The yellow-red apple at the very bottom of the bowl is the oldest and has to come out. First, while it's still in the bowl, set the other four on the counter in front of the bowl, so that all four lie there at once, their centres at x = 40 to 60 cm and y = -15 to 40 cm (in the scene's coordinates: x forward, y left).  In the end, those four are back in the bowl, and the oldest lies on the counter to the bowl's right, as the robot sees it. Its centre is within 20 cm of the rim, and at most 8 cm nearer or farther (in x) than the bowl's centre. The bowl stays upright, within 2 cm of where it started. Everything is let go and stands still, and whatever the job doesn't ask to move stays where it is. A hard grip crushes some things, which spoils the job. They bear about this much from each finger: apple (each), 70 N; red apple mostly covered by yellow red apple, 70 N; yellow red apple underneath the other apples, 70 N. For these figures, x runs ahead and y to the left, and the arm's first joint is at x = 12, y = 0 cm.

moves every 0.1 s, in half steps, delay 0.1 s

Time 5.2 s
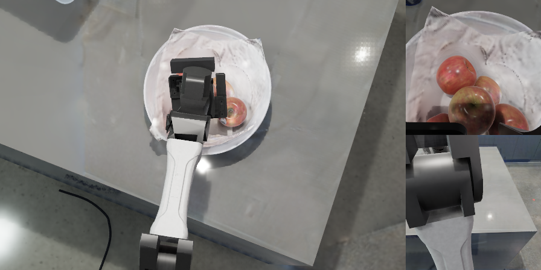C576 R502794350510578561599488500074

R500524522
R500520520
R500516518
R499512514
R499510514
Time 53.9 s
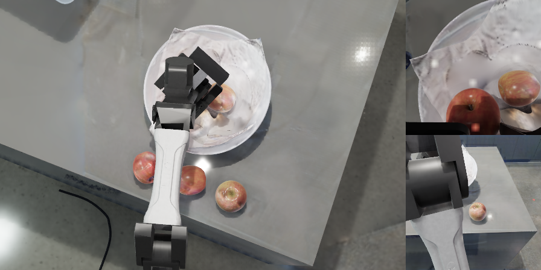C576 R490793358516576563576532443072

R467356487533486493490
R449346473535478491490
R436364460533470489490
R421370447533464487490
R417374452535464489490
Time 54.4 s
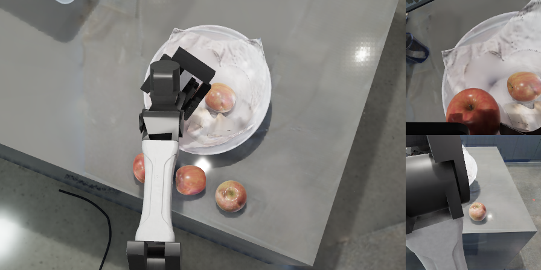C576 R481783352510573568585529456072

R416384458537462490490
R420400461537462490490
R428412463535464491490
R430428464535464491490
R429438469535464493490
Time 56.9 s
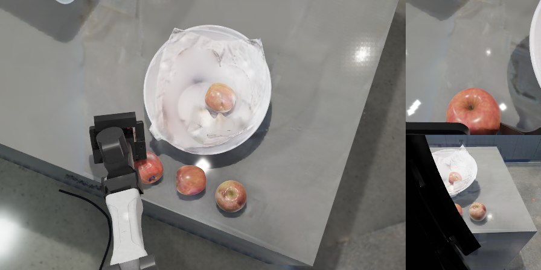C576 R448814331479568570598514516072

R487486509506496501490
R487490507
R488494505502496500490
R490494501
R490494499
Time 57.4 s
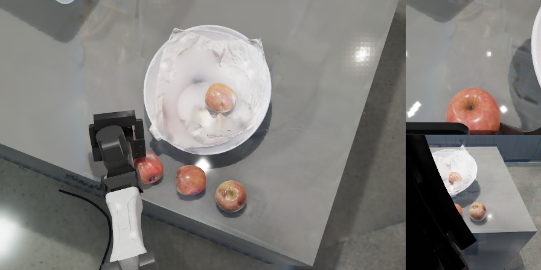C576 R447814332479567571598514516072

R500500500500500500490
R500500500
hold
hold
R499500494
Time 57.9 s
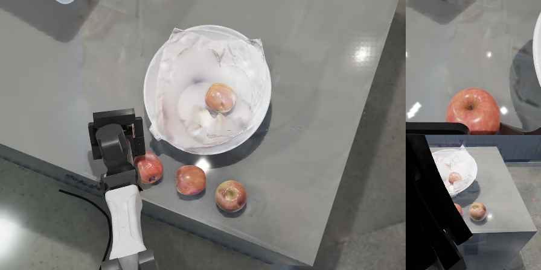C576 R447814333478567571598514517072

R499500494
R499500494
R499500494
R499500494
R499500494
R499500494
R501500494
R502500496
R502500496500500500514
R500500496
R500500496
R500500496
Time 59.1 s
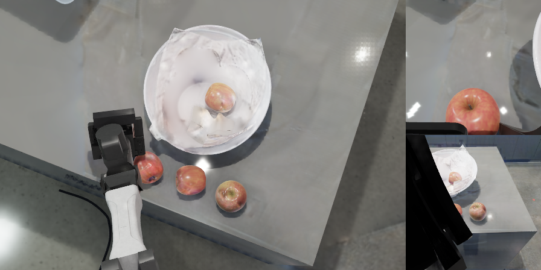C576 R447814333479567571598513517074

hold
hold
R505472491502500500500
R510446483502500498500
R523408470503492490500
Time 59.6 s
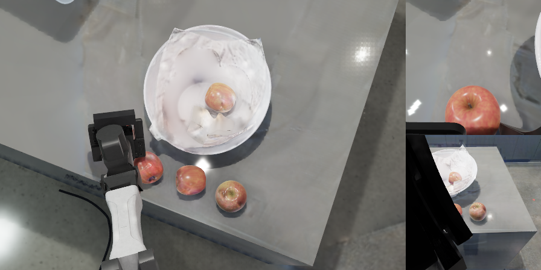C576 R448815330479570568598513517075

R533366469506484483500
R552340481512478475500
R572332495513476471500
R587368504509480469500
R591408501503480468500
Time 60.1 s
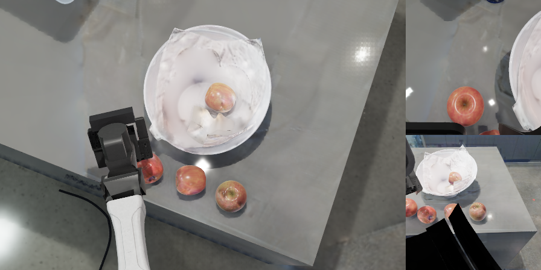C576 R457793327482572567597500526075

R588438500497482468500
R585456508497480468500
R585464524499480470500
R586472536499480470500
R559480531500484478500
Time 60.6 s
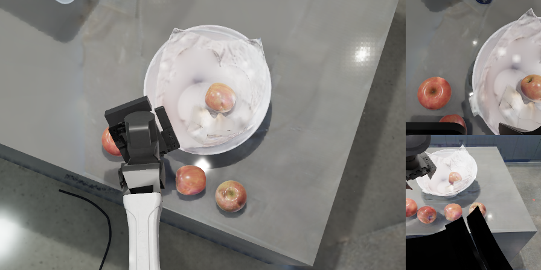C576 R475787327490578561593484534075

R558484535502482480500
R562484542504480480500
R573486553504480478500
R563482548506486481500
R561486548506484481500
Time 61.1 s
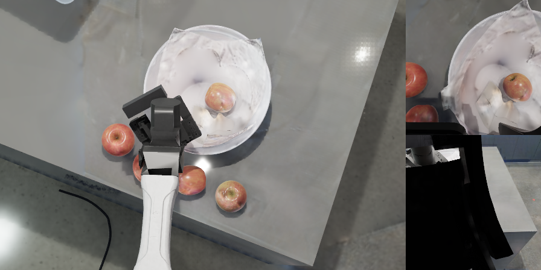C576 R488790332495583556587476543075

R559490551506482481500
R570494562506480479500
R557492553508486483500
R559498553507488485500
R557500555507486485500
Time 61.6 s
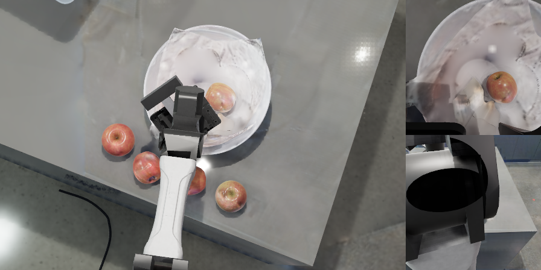C576 R498795336498586551581471551075

R560500565509486485500
R553498555511490487500
R545496548511494491500
R535492547511496493500
R531488551514496495500
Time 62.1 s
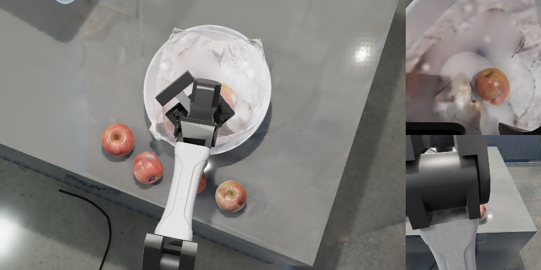C576 R506800342500587549577469556075

R531488547514498495500
R528488542514498495500
R524486542514500497500
R520486542516500496500
R518484544516500496500
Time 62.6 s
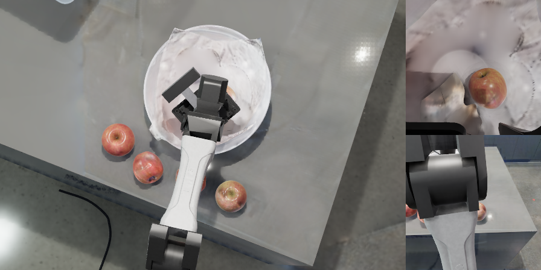C576 R509803344500588548577469556075

R518486544516500496500
R518484544518500496500
R518480542518500496500
R516474541518500496500
R516474539518500496500
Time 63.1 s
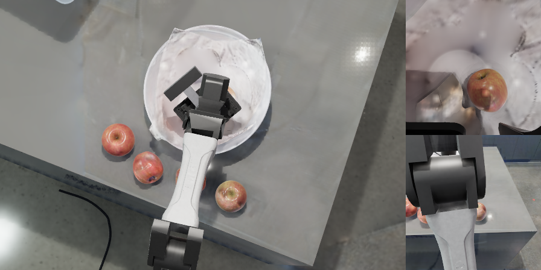C576 R510805345500588547577470556075

R514474539518500496500
R514472537518500496500
R513474533516500496500
R510482523512500497500
R505492514506500497500
